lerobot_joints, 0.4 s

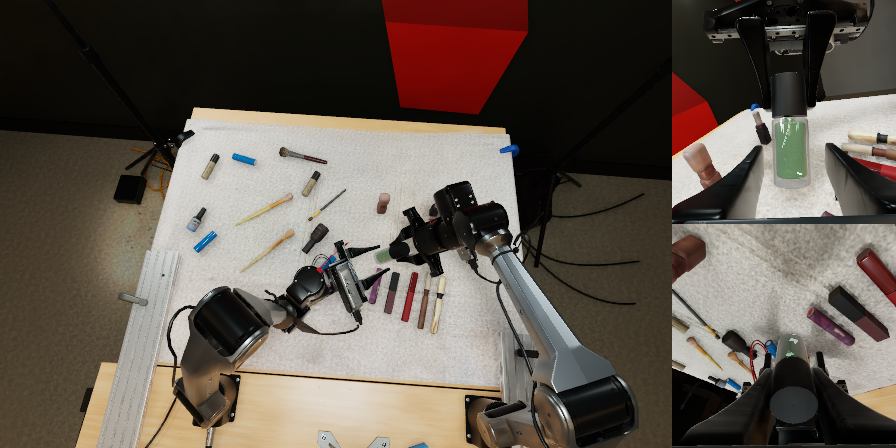R joints 20 94 -74 64 -31 65, 318 -79 129, -5 53 -85, -86 -46 -23, 29. L joints -39 116 -29 -81 23 2, 306 -41 90, 47 -88 -1, -86 -46 -23, 48. Camera 80 47 904, 35 2 -94, 8 -100 1
{"right_j1.pos": 20.2, "right_j2.pos": 94.4, "right_j3.pos": -73.6, "right_j4.pos": 64.4, "right_j5.pos": -31.3, "right_j6.pos": 64.5, "right_grip.pos": 30, "left_j1.pos": -38.9, "left_j2.pos": 115.9, "left_j3.pos": -28.6, "left_j4.pos": -81.4, "left_j5.pos": 22.7, "left_j6.pos": 2.0, "left_grip.pos": 48}

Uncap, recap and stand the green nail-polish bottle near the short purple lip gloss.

{"right_j1.pos": 25.9, "right_j2.pos": 102.8, "right_j3.pos": -85.7, "right_j4.pos": 70.4, "right_j5.pos": -17.3, "right_j6.pos": 68.0, "right_grip.pos": 19, "left_j1.pos": -33.1, "left_j2.pos": 102.5, "left_j3.pos": -15.3, "left_j4.pos": -73.1, "left_j5.pos": 21.2, "left_j6.pos": 3.9, "left_grip.pos": 48}
